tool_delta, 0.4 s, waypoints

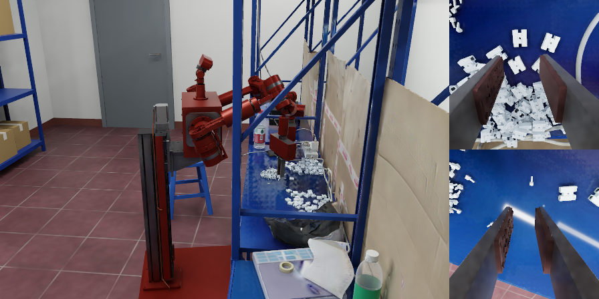R 257 734 1691, -1 100 0, 37 1 -93, 19. L 334 733 1943, 1 100 0, 10 0 99, 31. Base. Camera 804, 0 34 94, 100 0 0

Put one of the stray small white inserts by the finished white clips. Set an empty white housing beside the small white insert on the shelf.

R517512544500500507491 L521498538500502500491 B500500500
